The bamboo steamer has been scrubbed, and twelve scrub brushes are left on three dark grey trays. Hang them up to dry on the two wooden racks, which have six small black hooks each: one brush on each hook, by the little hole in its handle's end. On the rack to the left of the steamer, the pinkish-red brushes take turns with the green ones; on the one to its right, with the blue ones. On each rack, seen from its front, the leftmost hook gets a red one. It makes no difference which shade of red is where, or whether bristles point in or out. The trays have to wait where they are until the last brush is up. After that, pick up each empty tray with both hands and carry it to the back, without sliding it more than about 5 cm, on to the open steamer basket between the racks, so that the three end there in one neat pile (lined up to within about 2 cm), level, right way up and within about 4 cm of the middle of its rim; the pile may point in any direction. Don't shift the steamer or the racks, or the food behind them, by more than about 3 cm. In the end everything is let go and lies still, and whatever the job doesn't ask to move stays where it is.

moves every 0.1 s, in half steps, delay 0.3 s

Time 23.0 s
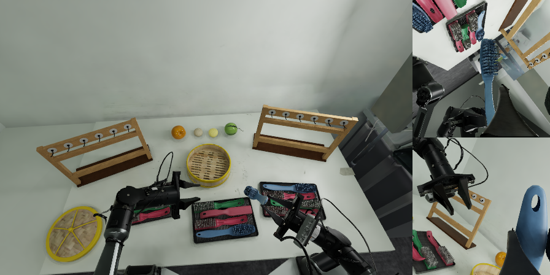C552 R544651310418477552557457571028 L490662321581548534501442581038

R550510539492532507490 L425538528490470520500
R547510537492530507490 L429534529491472518500
R550510539491530505490 L427536529488474519500
R552510541491532505490 L421538532485476519500
R552510538491530505490 L424540532484476518500
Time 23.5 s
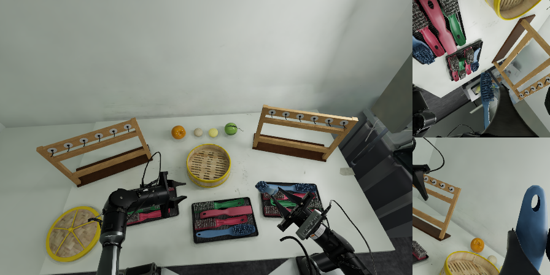C552 R553652318433477570573465558028 L476669326566560544493446584038

R552510538488530506490 L423544531481478518500
R554508537488530506490 L420546531479478517500
R554506537489530504490 L420544531481478518500
R554502537491528505490 L419548533479480517500
R554502537491528505490 L417550532478482518500
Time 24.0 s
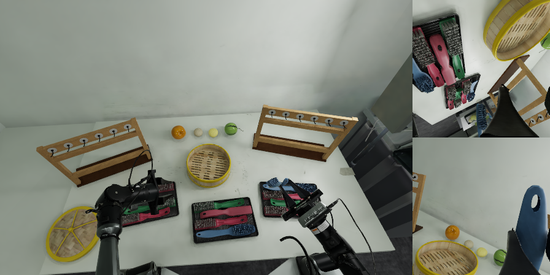C552 R564655327450481584585473545028 L462676331552573545488454588038

R555504540488528506490 L417550532476484517500
R537502527492518504490 L439536523485488513500
R539502528489518504490 L440538522485488513500
R545502530489520504490 L433544524482488514500
R551506535485524506490 L422550528478488516500
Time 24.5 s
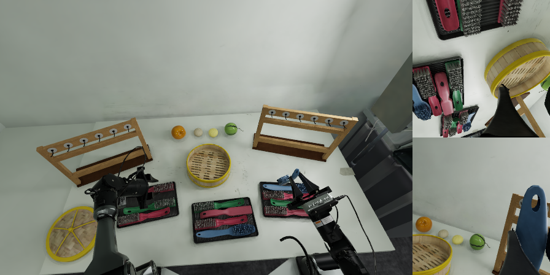C552 R575656334468487594594481529028 L448684336539584537483466593038

R536506526490518503490 L440540522485490513500
R537506527489518504490 L441540520485492513500
R547504531489520504490 L434546522483492515500
R554504535486524505490 L426554526479492517500
R540502524490518503490 L442542518485492513500
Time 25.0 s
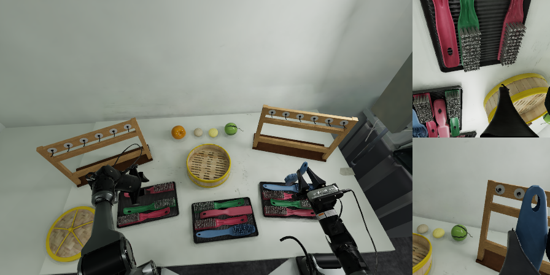C552 R583658340482494598598487518028 L437692340529591528481476595038

R542504525491518505490 L442546518485494513500
R549504531488520506490 L438552520483494515500
R555502533487522507490 L433556521482494516500
R542500525491516505490 L445546515486496515500
R537502521492514504490 L456544511487498510500
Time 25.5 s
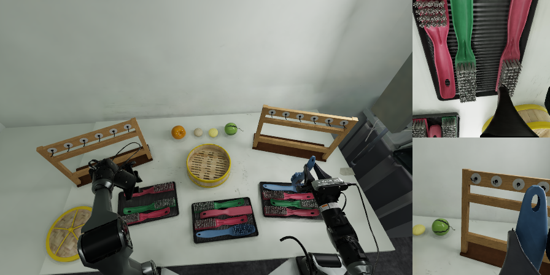C552 R592659346496503600600493504028 L426701344521596517480487597038

R535502520493512505490 L464542510488498509500
R534500519493512505490 L468540508488498509500
R529500515495510503490 L471536508491500508500
R523498513496508502490 L475530506492500507500
R519498512497506500490 L479526507494500508500
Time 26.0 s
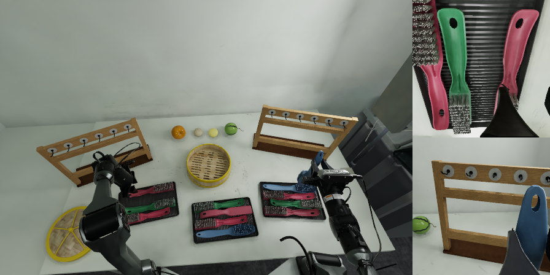C552 R601661350506511599600498494028 L418709346514599507480496598038

R517498511497506500490 L482524506495500506500
R517498508497506500490 L483522505495500506500
R517498508499506502490 L485522506495500503500
R517498508498506499490 L486522505495500503500
R512496507 L489518504
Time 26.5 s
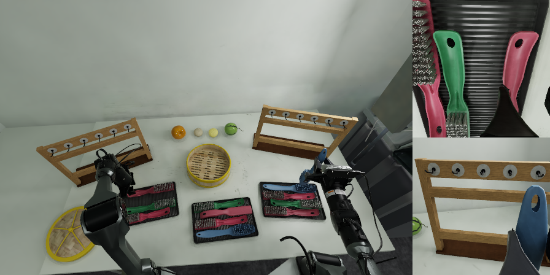C552 R604661352510514598599500489028 L415713347510599502481500598038

R509494505 L492512504
R506494502 L495508503
R504494501 L496508502
R503494502 L496508502
R503494502 L494508501
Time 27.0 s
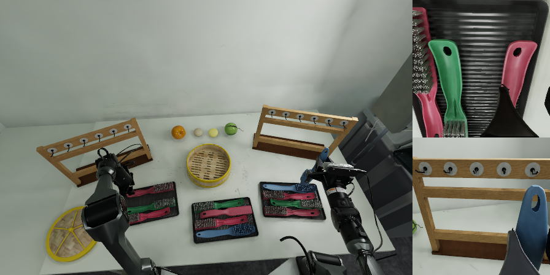C552 R606662353513516598599500487028 L414715348509600501481501598038

R503496502 L497506500
L497504500
hold
R500496500
R498496499
R498496499
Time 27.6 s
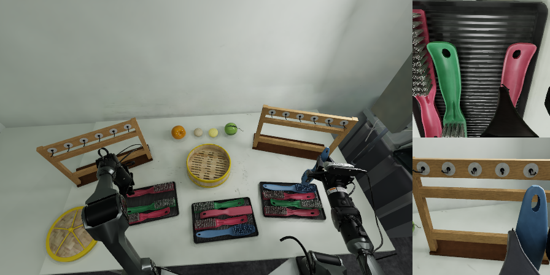C552 R606661353514516598599499486028 L413716348509600500481501598038

R497496500
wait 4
R526500515499504502490
R552502531496510502490
R560502537493512502490
R563508539492510501490
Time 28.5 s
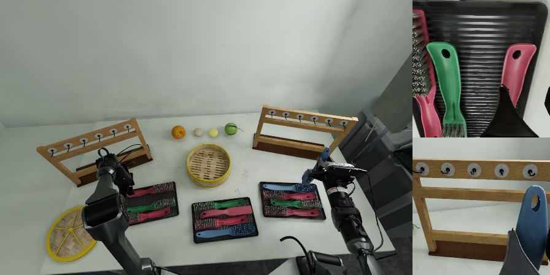C552 R607661354514515598599499486028 L413716348509600500481501598038

R570512540490508503490
R564512538490506503490
R563512539489504504490
R563514539489504504490
R561516535491504505490
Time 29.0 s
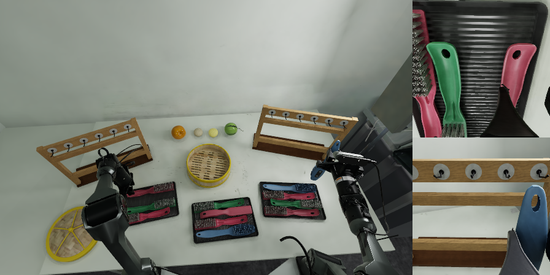C552 R621662363521521595598500478028 L413716348509600500481501598038

R541514522492502504490
R532512520493500505490
R528510519495500503490
R528510522495500503490
R525508517493500502490
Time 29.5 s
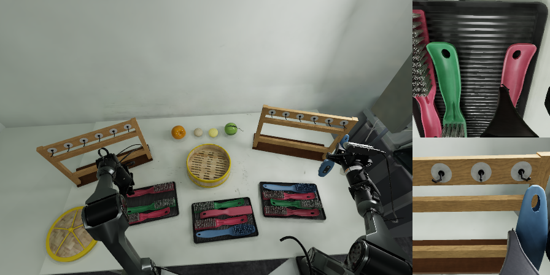C552 R632664370522527594597501477028 L413716348509600500481501598038

R522508514493500502490
R520508510
R518508509
R518508509
R518508509496502502490
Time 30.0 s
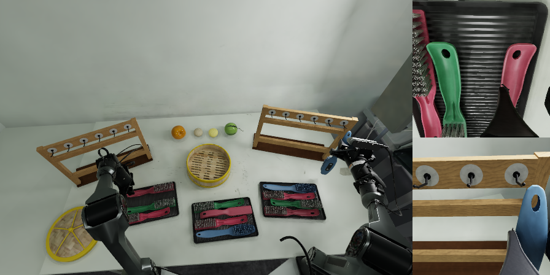C552 R636665374520530593598502478028 L413716348509600500481501598038

R516506505
R512506501
R507506498
R505506497
R505504497
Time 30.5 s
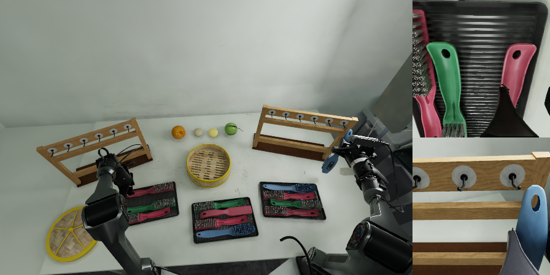C552 R638666376520531593598502479028 L413716348509600500481501598038

R505504497
R505504497
R505504497
R505504497
R504504498
R504504498
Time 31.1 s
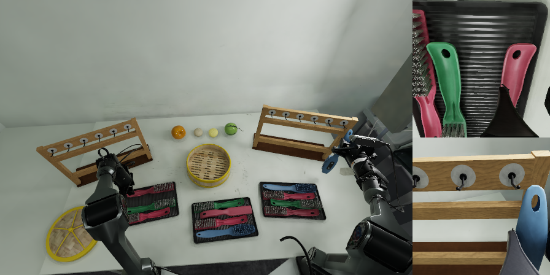C552 R638666376520531593598502479028 L413716348509600500481501598038

hold
hold
hold
hold
R496502505 L500506497502500501500
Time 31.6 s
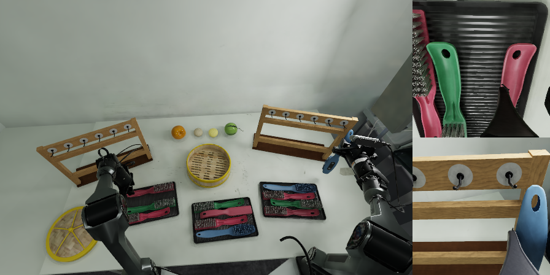C552 R639666376521531593597502478028 L413716348509600500481501598038

R494502511 L499512494
R492500514 L499512494504500501500
R489498517 L498512496
R488492519 L498510499506500502500
R491490518 L498506499506500502500
R494492518 L497508500509500502500
R498494519 L499508502509502502500
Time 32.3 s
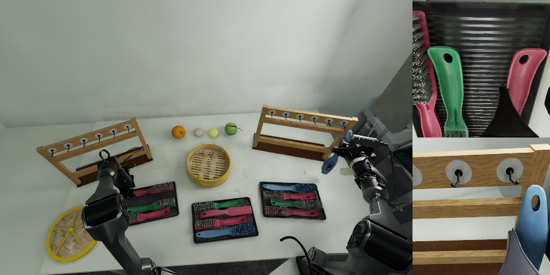C552 R639667377521533592597503476028 L413719346508600501480501598038

R498494516 L499506502508502503500
R497492513 L501506506504500501500
R495492509 L501508508502500501500
R494490508 L501510508500502500500
R495490506 L501508506
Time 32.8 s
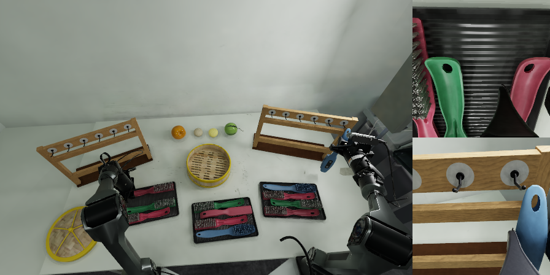C552 R639668379522533592597503476028 L413722346506600504481498598038

R493490505 L502502507
R493492505 L501498508
R493492505 L501498508
R495494509 L501496508
R496494512 L501496508
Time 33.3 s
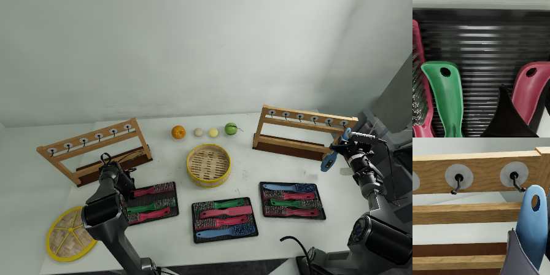C552 R639668380522533592597503476028 L413724346507600503481499598038

R496494515 L501502506500500500500
R496494515 L502510504497500498500
R495496513 L502514501
R493500515 L503516500497500498500
R493504515 L501516498497500498500
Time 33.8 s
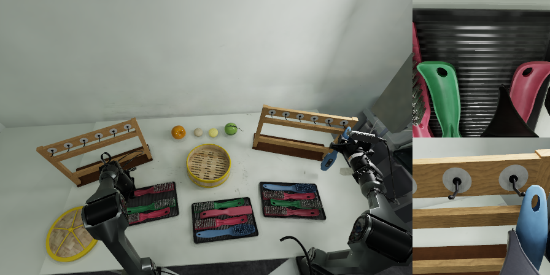C552 R640667381523532592597503475028 L412724347506600503481499598038

R492506514 L501514498
R492508514 L502508501
R493510515
R493508512
R493508512 L502500501500500500473
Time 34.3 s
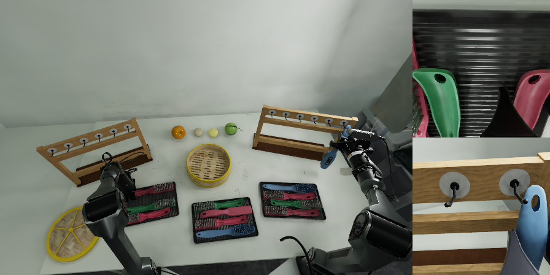C552 R641668384523532592597503475028 L412727346508600500481501598038

R493510512 L502500501500500500473
R493508509 L502500501498500499484
R492504507 L502500501498500499484
R492502504 L500500500500500500484
R492502504
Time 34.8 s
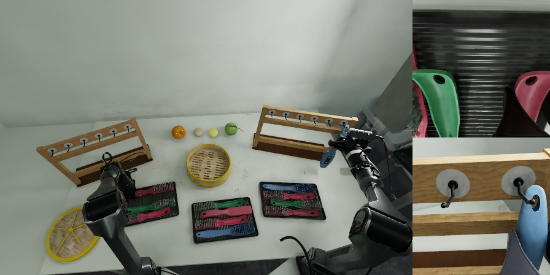C552 R641669386523532592597502475028 L412727347508600500481501598028

R493500502
R493500502
R493500502
R493500502
R493498502
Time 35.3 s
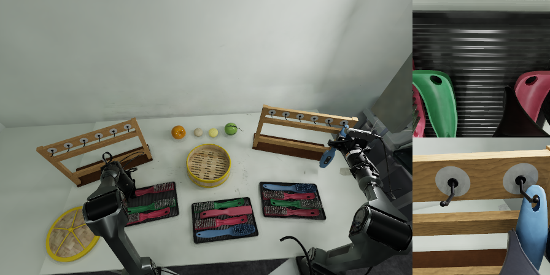C552 R641670386522533592597503475028 L412727347508600501481501598028

R494498501
R494498501
R494498501
R494498501
R494498501
R494498501
R494498501
R494500501
R494498501
R500500500
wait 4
R501500496 L500492500
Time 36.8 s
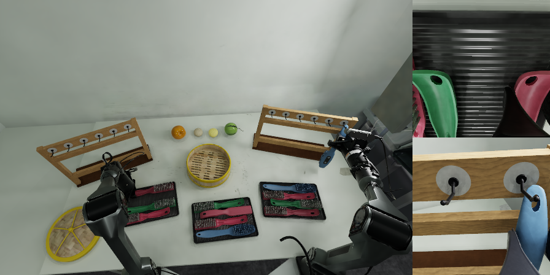C552 R641670386522532592597503476028 L412727347507600501481501598028

R502500491 L500482500
R501498483 L500462500
R503498474 L500444500
R503492467 L498432503509512507490
R508484463500506500490 L496428505518522516490
R514480463499510502490 L497430500524530521490
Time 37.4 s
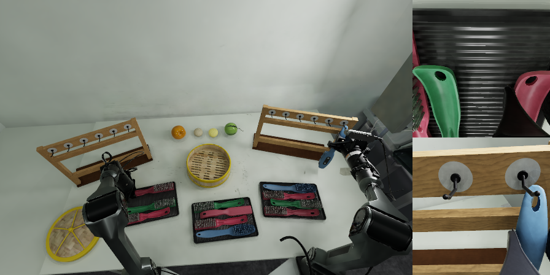C552 R639671385519532593598503479028 L413724346508600500482501598028

R517482462498514503490 L498434496526536525490
R523492467495514503490 L495436493526536528490
R528498471493516505490 L496436492526536528490
R533502477493518505490 L497434490527536531490
R535504481495518503490 L497434490527536531490
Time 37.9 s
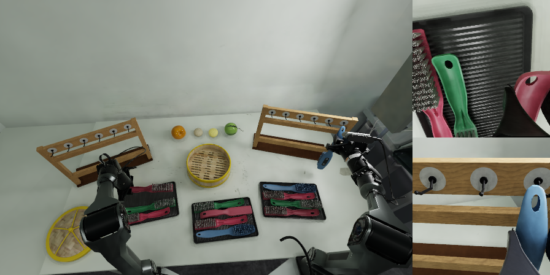C552 R633666381514530594599501484028 L413710345497599514500486599028

R540508485496518502490 L497434490525534533490
R542510485494520501490 L497434490525534533490
R542510485494520501490 L497434490527532534490
R542510485495520503490 L497434490526532535490
R540510485495518503490 L496432492526530535490
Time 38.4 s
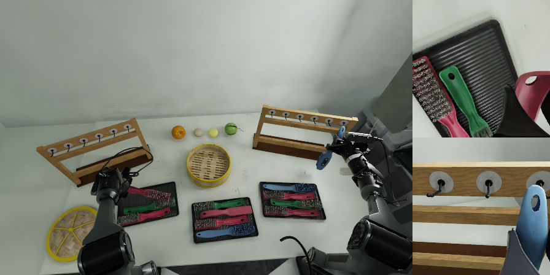C552 R632665380514530594599502485028 L413698341484593533527472592028

R534508486496516502490 L498430493524530537490
R523504490496512502490 L497430495526530538490
R515502494499508502490 L499430494525528540490
R508500496 L498428496525526543490
L498426493525526543490
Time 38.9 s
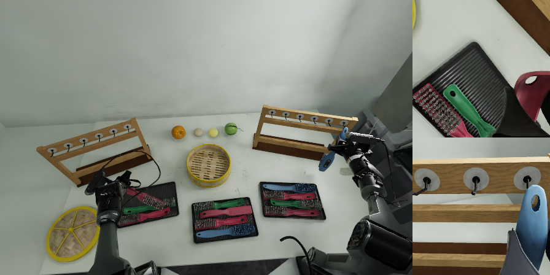C552 R636666378520532593598502478028 L413686337473581552552466579028

L498424493525524543490
L499424494524524544490
L498422493523522546490
L498422493523520546490
L498424493520518543490
